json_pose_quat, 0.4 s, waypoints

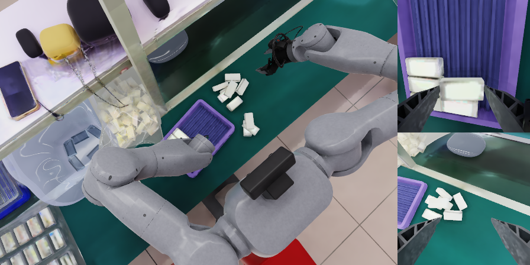R 347 -393 191, 49 22 -84, 39 -92 -1, 82. L 271 47 39, 22 1 -98, -96 -17 -22, 68. Camera 120 124 1089, 18 -15 -97, -64 -77 0
{"right": {"position": [0.347, -0.393, 0.191], "rotation": [0.062, -0.941, -0.190, -0.273], "gripper": 0.082}, "left": {"position": [0.271, 0.047, 0.039], "rotation": [0.073, -0.760, 0.641, -0.082], "gripper": 0.068}}

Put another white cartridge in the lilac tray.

{"left": {"position": [0.271, 0.050, 0.037], "rotation": [0.073, -0.760, 0.640, -0.081], "gripper": 0.083}}
